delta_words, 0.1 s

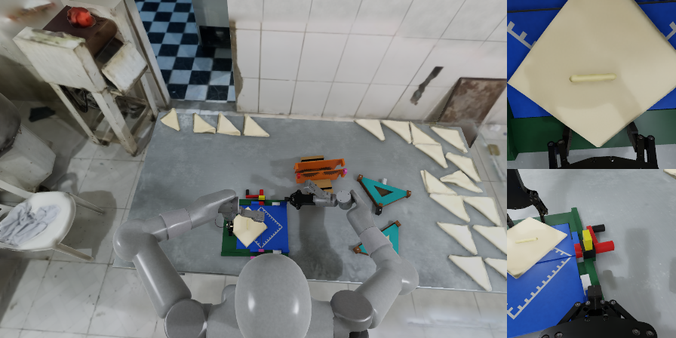R 159 1162 484, -91 38 18, 20 1 98, 0. L -99 1207 375, 0 100 0, -2 0 -100, 71. Camera 1227, 0 87 49, 100 0 0

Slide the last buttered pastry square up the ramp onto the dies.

R right 0 tipaway 0 L right 13 up 2 tipaway 0
